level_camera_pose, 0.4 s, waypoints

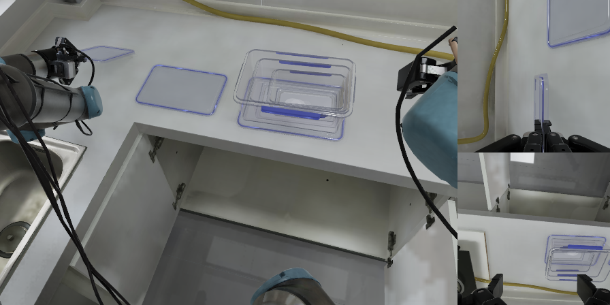R 270 395 348, 9 87 49, -98 0 19, 88. L -477 682 807, 24 56 80, -16 83 -54, 4. Camera 813, -6 83 56, 100 7 0
R568599337509587549402500519088 L381670452524556580484583446004

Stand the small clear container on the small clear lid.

L380685447524556580484583446000
